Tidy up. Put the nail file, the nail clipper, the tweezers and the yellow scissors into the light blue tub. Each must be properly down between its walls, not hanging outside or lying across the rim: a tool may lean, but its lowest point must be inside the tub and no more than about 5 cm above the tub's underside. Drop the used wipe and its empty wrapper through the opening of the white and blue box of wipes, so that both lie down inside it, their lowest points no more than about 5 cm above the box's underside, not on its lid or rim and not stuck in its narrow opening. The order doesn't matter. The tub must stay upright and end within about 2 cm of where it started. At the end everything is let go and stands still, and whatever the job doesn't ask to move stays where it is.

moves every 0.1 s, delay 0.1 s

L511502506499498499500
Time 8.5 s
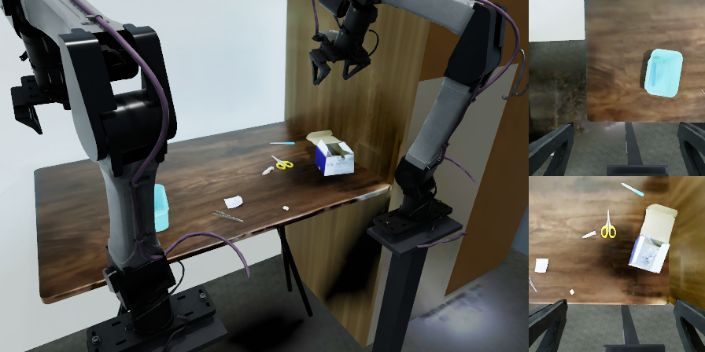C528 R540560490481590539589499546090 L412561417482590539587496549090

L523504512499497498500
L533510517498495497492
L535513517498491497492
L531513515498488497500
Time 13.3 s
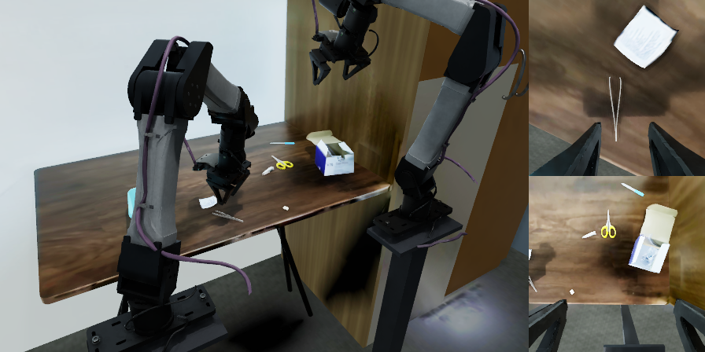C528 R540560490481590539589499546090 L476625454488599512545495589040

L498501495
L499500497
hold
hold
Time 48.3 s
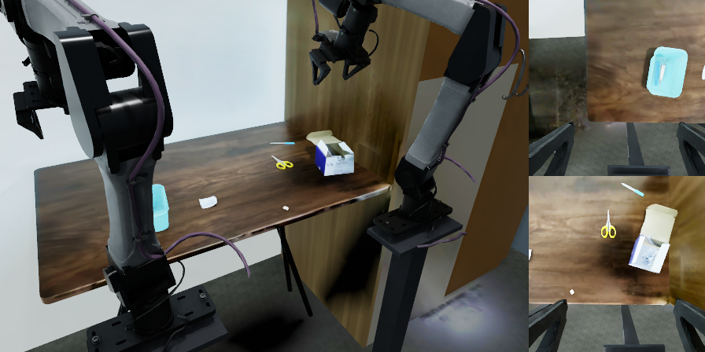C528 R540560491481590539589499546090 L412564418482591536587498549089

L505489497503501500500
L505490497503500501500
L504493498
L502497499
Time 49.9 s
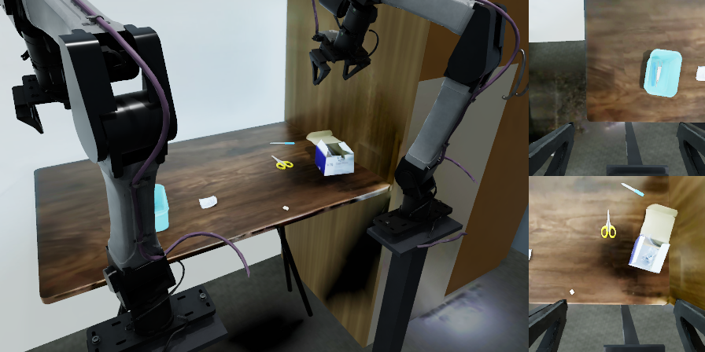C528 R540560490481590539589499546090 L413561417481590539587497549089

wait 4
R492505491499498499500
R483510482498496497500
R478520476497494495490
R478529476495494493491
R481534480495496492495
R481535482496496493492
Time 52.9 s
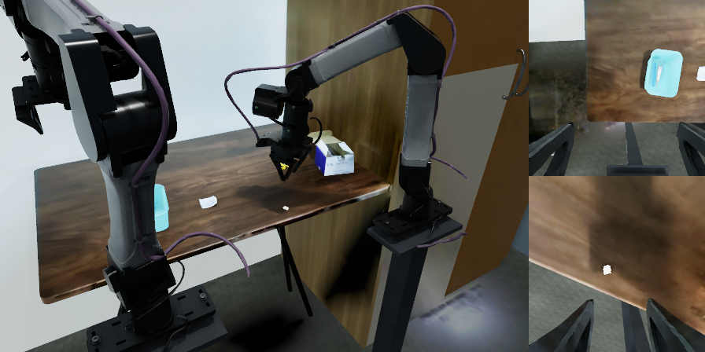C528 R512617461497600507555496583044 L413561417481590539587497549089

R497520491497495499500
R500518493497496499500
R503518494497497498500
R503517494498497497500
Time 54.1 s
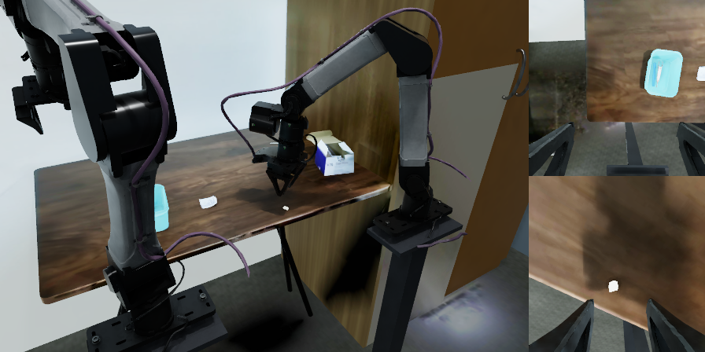C528 R510625460495600506553497585044 L413561417481590539587497549089

R506507494498498497500
R506506495498498497500
R504504496
R502502498
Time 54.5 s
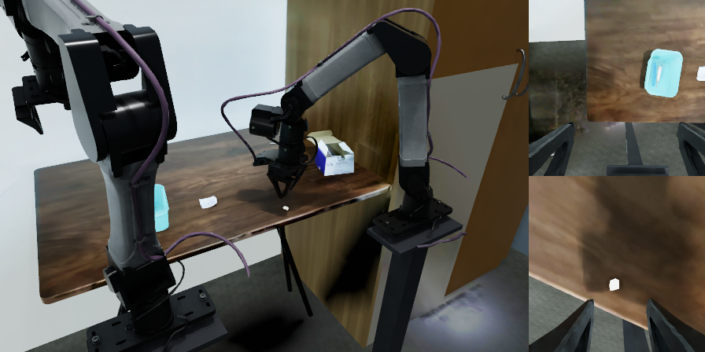C528 R511626459497600505551498586044 L413561417481590539587497549089

hold
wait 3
R500507498
R500514495500499500500
R500520495
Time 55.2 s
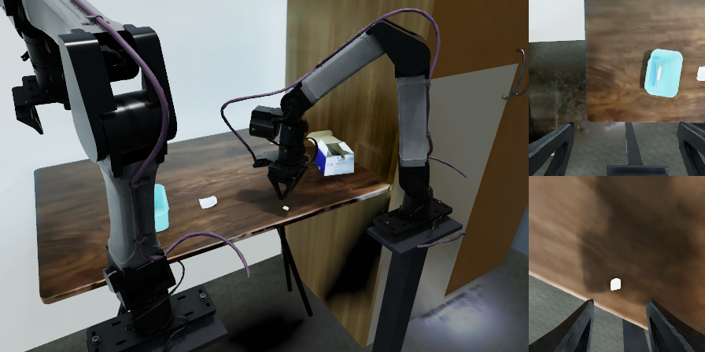C528 R511628458498600504551498586044 L413561417481590539587497549089

R499521497500498501500
R496516500
R494511502
R492508502501500503500
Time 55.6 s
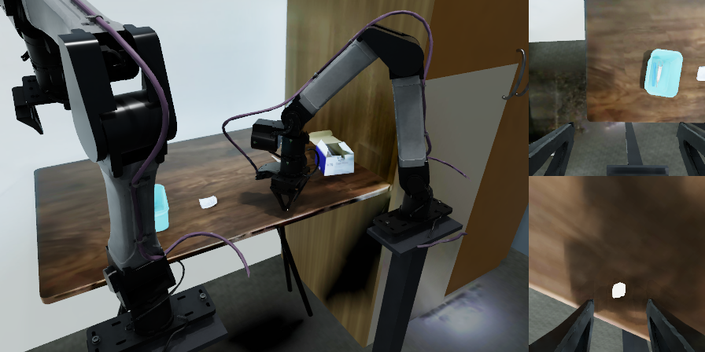C528 R513634456500600503549497587044 L413561417481590539587497549089

R494507502
R496507501
R497506501
R497505501
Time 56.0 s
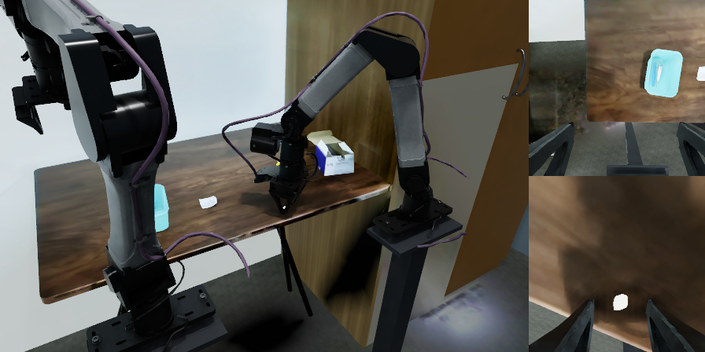C528 R512637456498600504549498587044 L413561417481590539587497549089

R498505501
R498505501500500501495
R498505501500500501495
R498504502501500501493
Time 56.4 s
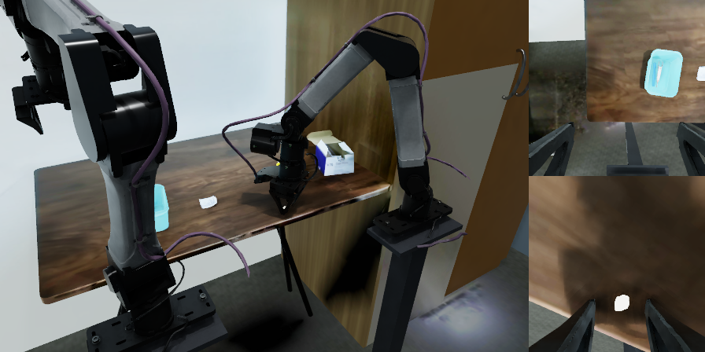C528 R512637456498600503549498587040 L413561417481590539587497549089

R499504502501501500493
R499504502501501500493
R500504502501501500493
R500505501501501500493
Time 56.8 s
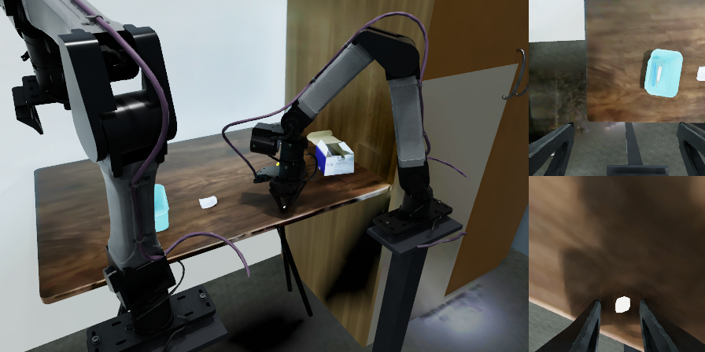C528 R511637456497600503549499587031 L413561417481590539587497549089

R501504501500501499493
R501504501500501499493
R502504500500500499493
R502504500500501499493
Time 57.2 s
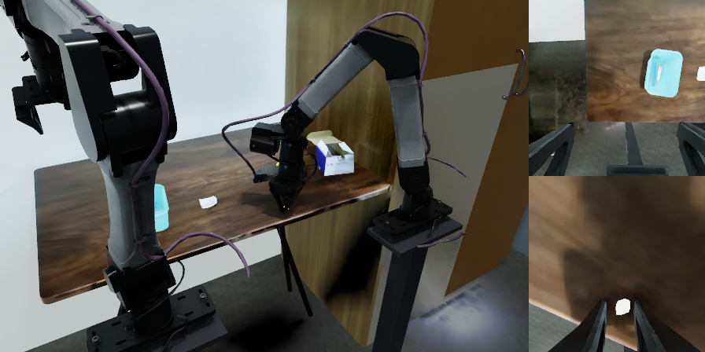C528 R511637456496600504549499587022 L413561417481590539587497549089

R503504500500501499493
R503503500500501498493
R504503500500501498494
R504503500500500498495
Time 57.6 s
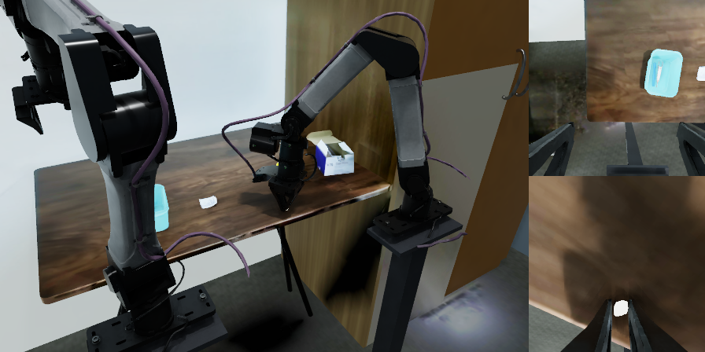C528 R510637457496600504549499587012 L413561417481590539587497549089

R504504499500500498495
R504504499500500498495
R504503499500501498495
R505503499500501498506
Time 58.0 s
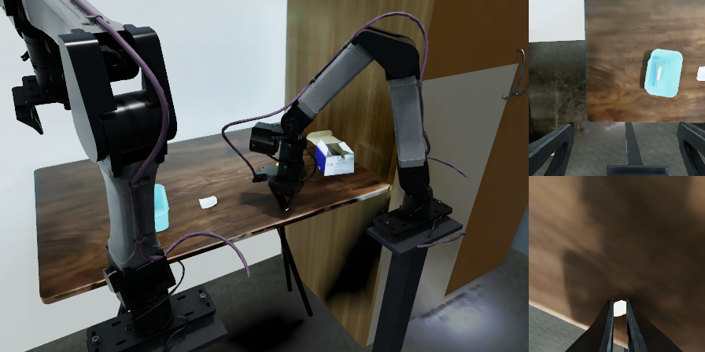C528 R510637457496600504549499587010 L413561417481590539587497549089

R505504499
R505497499
R505490499
R504479500
R503469500
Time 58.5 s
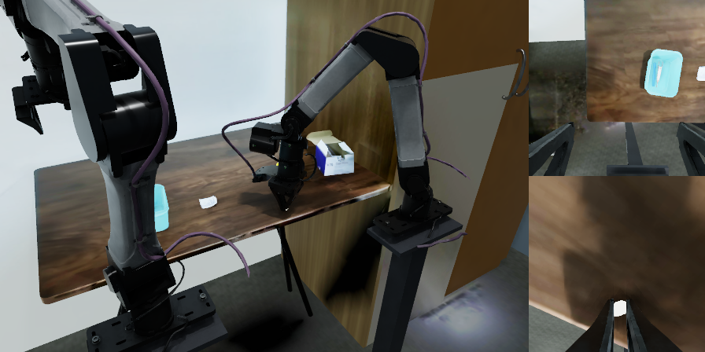C528 R511637456497600504549499587010 L413561417481590539587497549089

R502459500
R497451502
R496459502501500503500
R498470501
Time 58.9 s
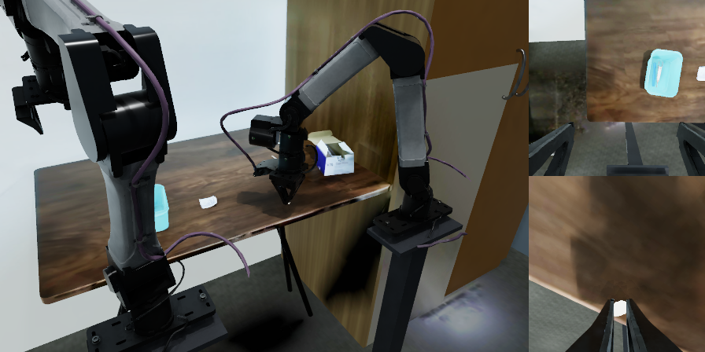C528 R511630456499600503549498587010 L413561417481590539587497549089

R501481500
R500483501
R497483502
R496483502501501503500
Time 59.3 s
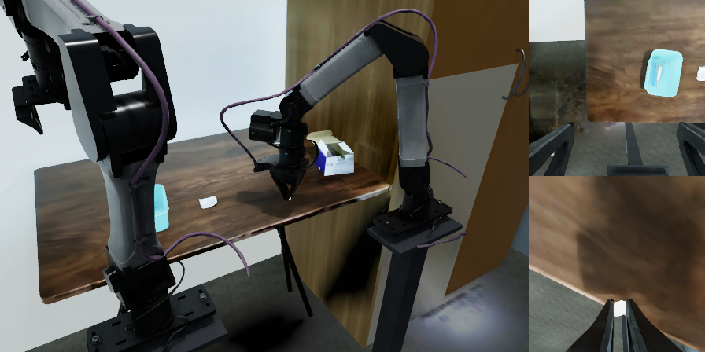C528 R513628456500600503549498587010 L413561417481590539587497549089

R495484502501501504500
R496488502501501503500
R498494501
hold
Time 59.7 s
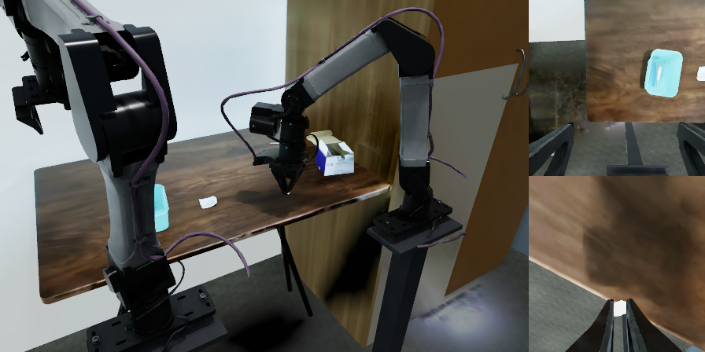C528 R511624456497600504549498587010 L413561417481590539587497549089

hold
hold
hold
hold
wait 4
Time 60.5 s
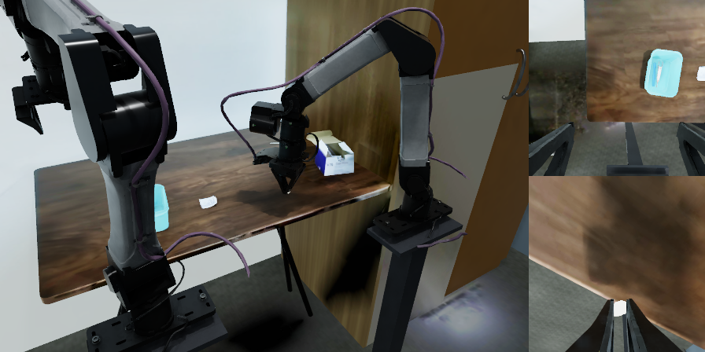C528 R511623456497600503549498587010 L413561417481590539587497549089

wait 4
R505494510500498500500
R511487518500496501500
R517482528500493501500
R523479533500491501500
R524477533500489502500
R518483520499489501500
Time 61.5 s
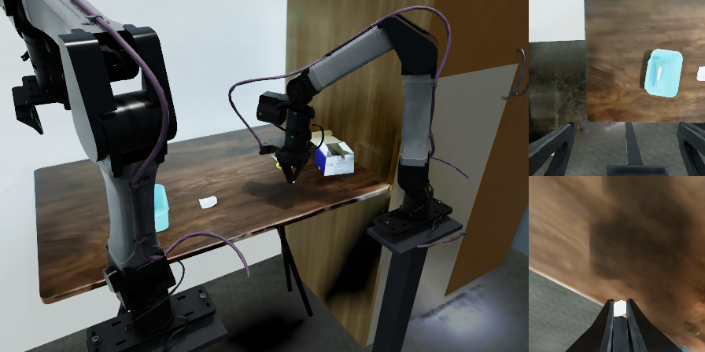C528 R516620467497600505548497587010 L413561417481590539587497549089

R518485518499488501500
R519486520498487502500
R522484527498486502500
R517486521499489503500
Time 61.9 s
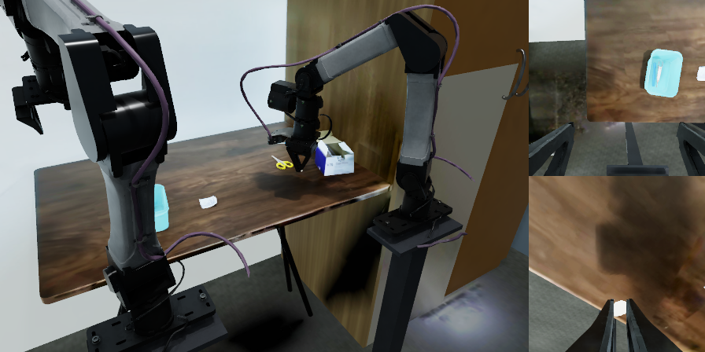C528 R523616477496600504542498591010 L413561417481590539587497549089

R516486520499487503500
R518487520499485503500
R520485526498485503500
R516487520499488503500
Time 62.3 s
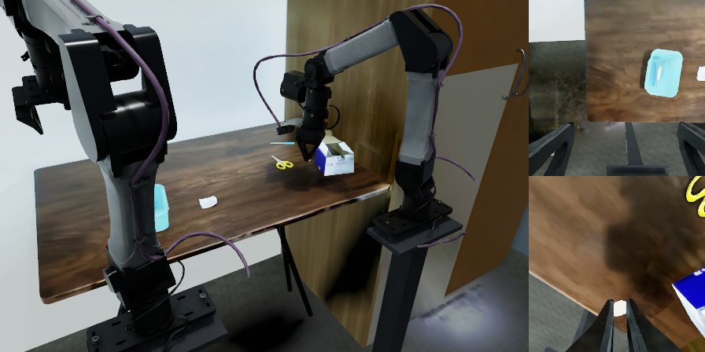C528 R528613485494600505536498593010 L413561417481590539587497549089

R515489519498487503500
R518493519497486502500
R520492525497485502500
R517496519497488501500
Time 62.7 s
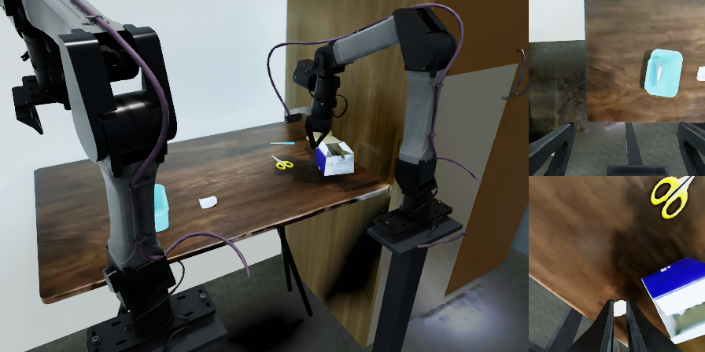C528 R534609495491599506529497596010 L413561417481590539587497549089

R515498516496487502500
R517498518496486502500
R519497525496486503500
R516498518497489502500
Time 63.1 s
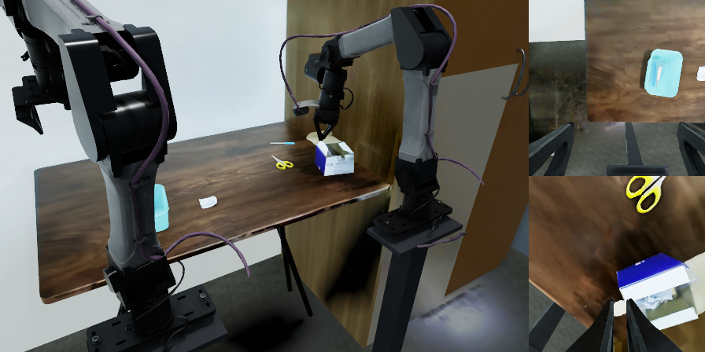C528 R540607505490599506522496597010 L413561417481590539587497549089

R515500517496488502500
R516501517496488502500
R515501520496488503500
R515510515496491503500
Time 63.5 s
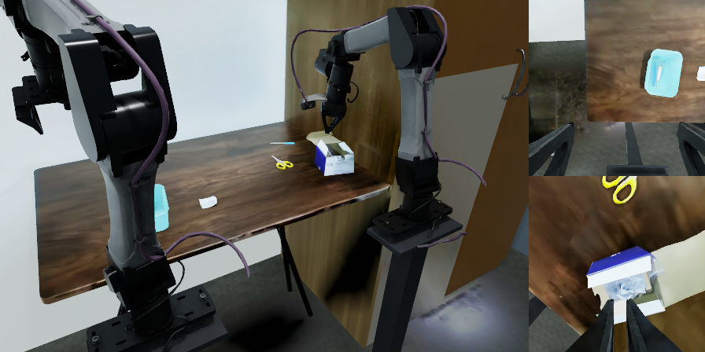C528 R546606514489599506515496599010 L413561417481590539587497549089

R509517507495491502500
R502523499495492502500
R498524497496494503500
R496522496498496503500
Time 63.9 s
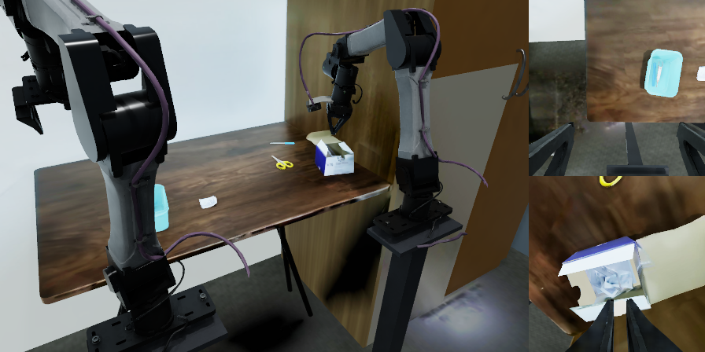C528 R550609519490599504510497599010 L413561417481590539587497549089

R497521493497497503500
R498517493497497503500
R497516494497497503500
R498516493496498503500
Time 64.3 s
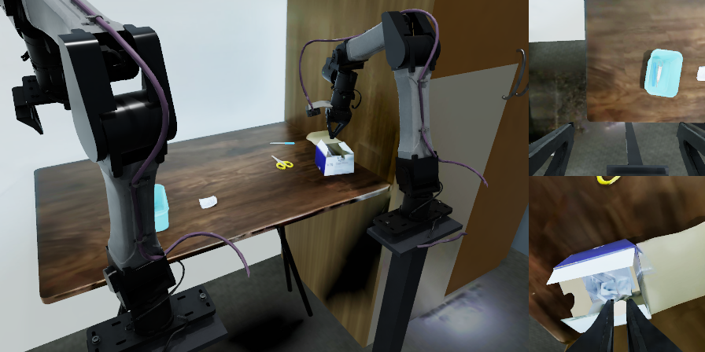C528 R549613519489599505509496600010 L413561417481590539587497549089

R498518492496498502500
R498519491495498502500
R499517491495498502500
R499515491495498502500
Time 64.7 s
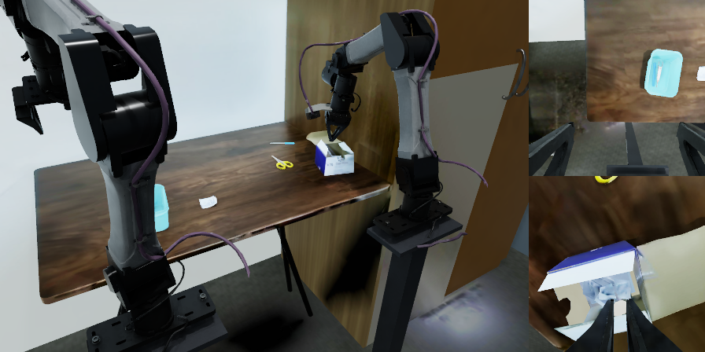C528 R549616520489599505509496600010 L413561417481590539587497549089

R499512491496498502514
R499511491496498502513
R499510490495498502508
R499509490495498502500
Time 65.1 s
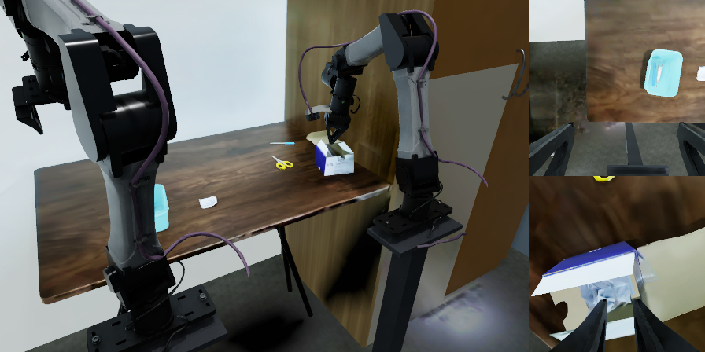C528 R549616520489599506509495600022 L413561417481590539587497549089

R499509490495498502500
R499508491496498502500
R500505494497499501500
R500502497
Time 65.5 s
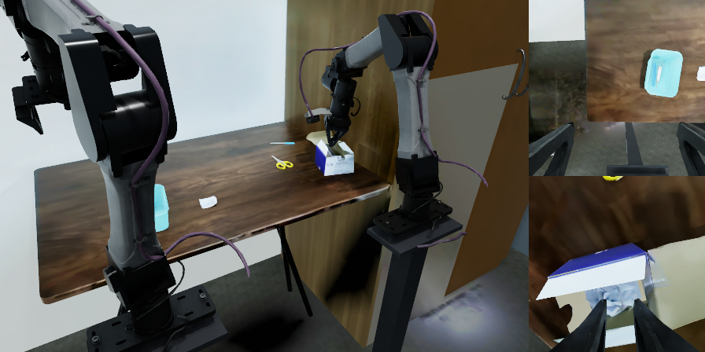C528 R549619517487599502507499600022 L413561417481590539587497549089

hold
hold
hold
hold
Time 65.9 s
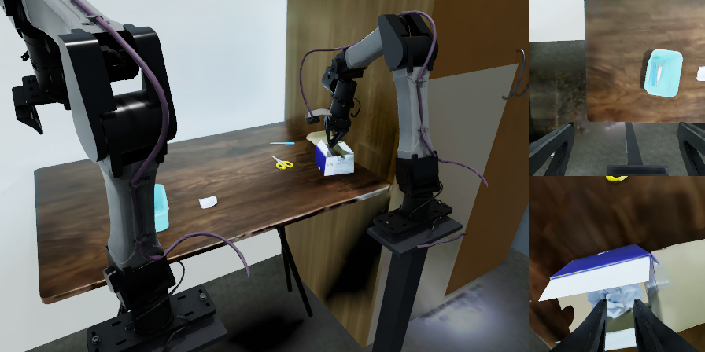C528 R549619517487599501507499600022 L413561417481590539587497549089

R501487500
R501475500
R495462502500505500500
R488453505501510500500
R477456506501516499505
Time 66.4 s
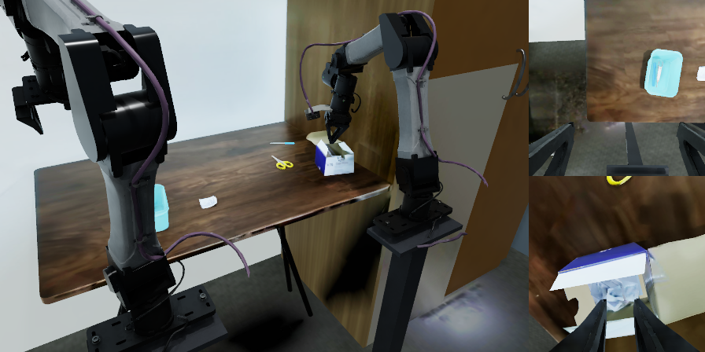C528 R549614518487599501509500600022 L413561417481590539587497549089

R469463506500521498505
R472475502499518498500
R471487504498522497500
R471492506497526496500
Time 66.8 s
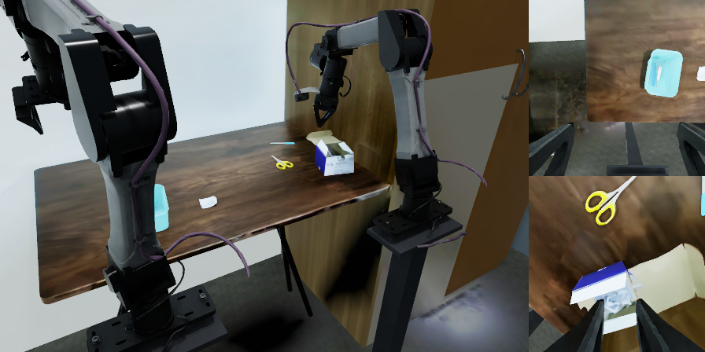C528 R538603521486599504524500597026 L413561417481590539587497549089

R478493508499521496500
R474493510501523496507
R472494510501525496507
R466498515502529497507
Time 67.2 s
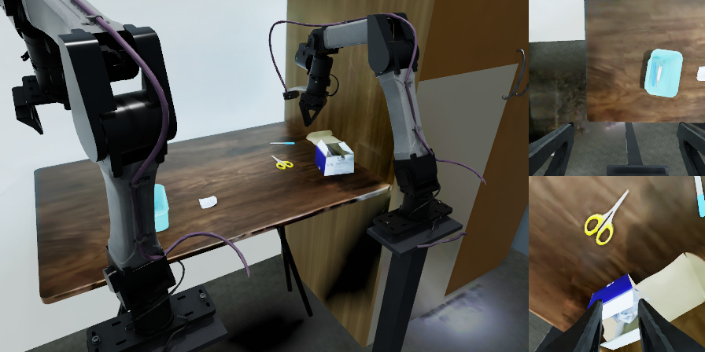C528 R530603523488599503540502591031 L413561417481590539587497549089

R461503514502530497500
R463510512502531497506
R465513514503532498500
R470520514503532498506
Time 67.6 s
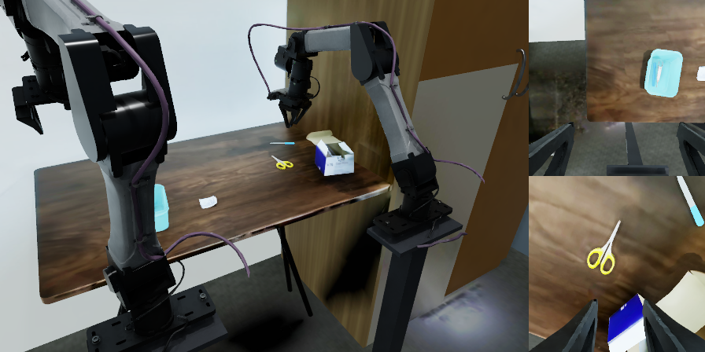C528 R517606527491600505561502579038 L413561417481590539587497549089

R472524515504532499500
R480517515505525500500
R485517514507522500500
R488515514508519501500
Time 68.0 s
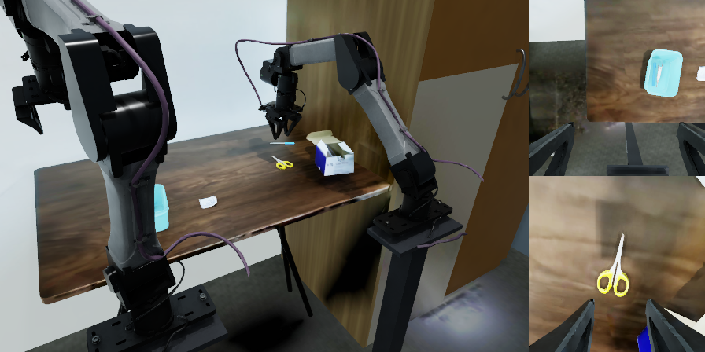C528 R511616528495600503579502561043 L413561417481590539587497549089

R489517513508518501500
R491520510506515500500
R492515510506511500500
R494513509506508500500
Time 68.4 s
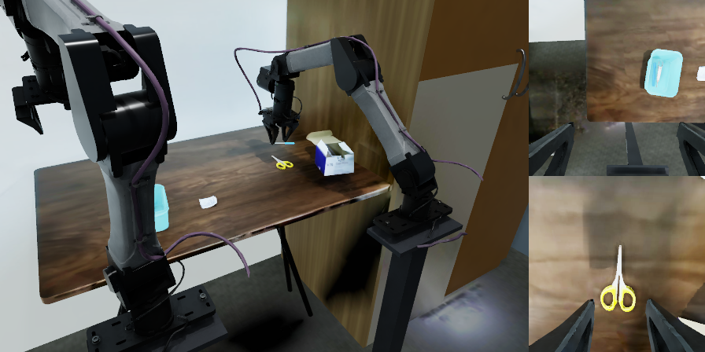C528 R509621530495600506587501549043 L413561417481590539587497549089

R495511509506506499500
R496510508506504499500
R496509508506503499500
R496509506505502499500
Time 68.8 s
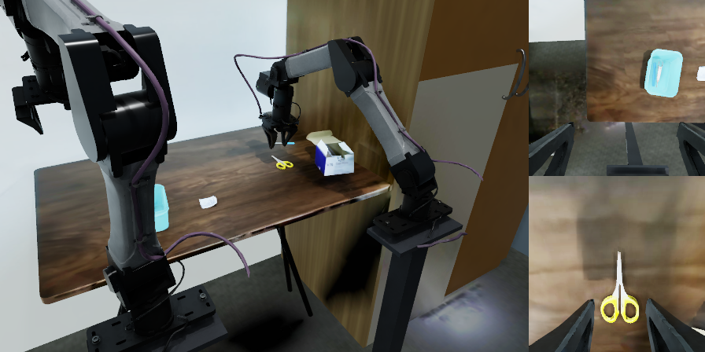C528 R509625531495600507589501545043 L413561417481590539587497549089

R496508506505502499500
R496508507505502499500
R497507506504502498500
R497504505504502498500
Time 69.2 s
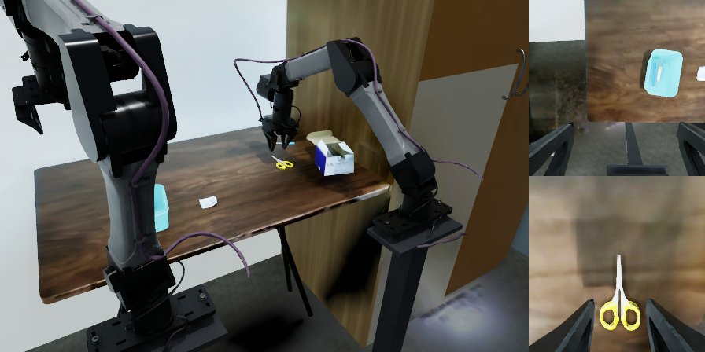C528 R508628531495600508589501545043 L413561417481590539587497549089

R497502505504502498500
R497499506505502499500
R497499506505502499500
R497499505505502499500
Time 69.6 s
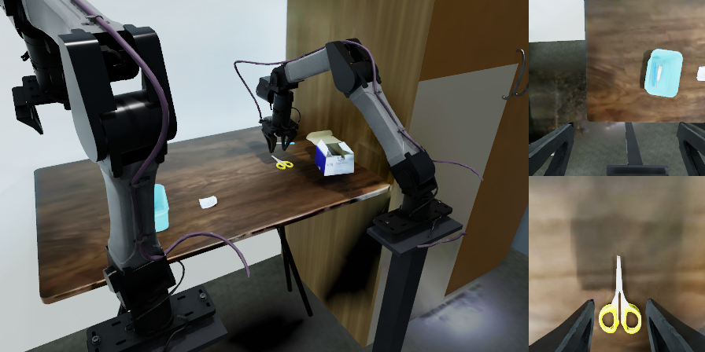C528 R508629531495600508590501545043 L413561417481590539587497549089

R497499504504501499500
R499499503503501499500
R500499502
R501499502
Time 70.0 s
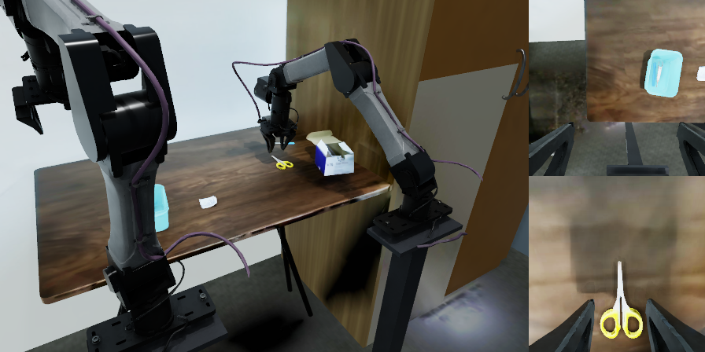C528 R508629532496599511590499544043 L413561417481590539587497549089

hold
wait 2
R499505500
R498510500
R498515500
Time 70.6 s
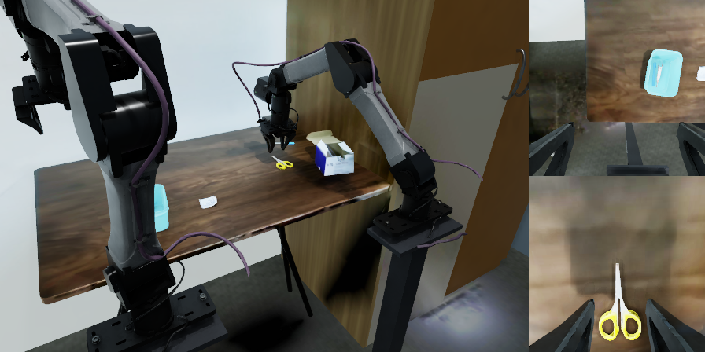C528 R508629532496599512590498543043 L413561417481590539587497549089

R498518500
R498519500
R498518500
R498515500
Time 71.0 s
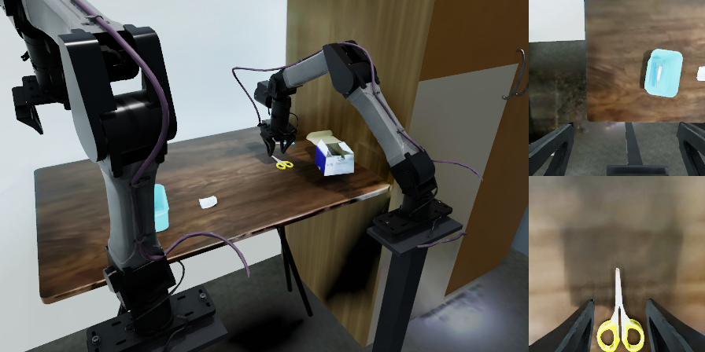C528 R508633532496599512590498543043 L413561417481590539587497549089

R499513500
R499512499
R499512499
R499511499
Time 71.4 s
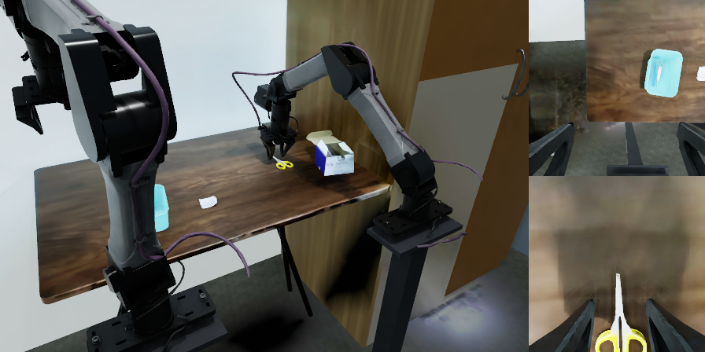C528 R508636533496599513590498543043 L413561417481590539587497549089

R499511499
R500510498
R500509498
R500509498499500499495
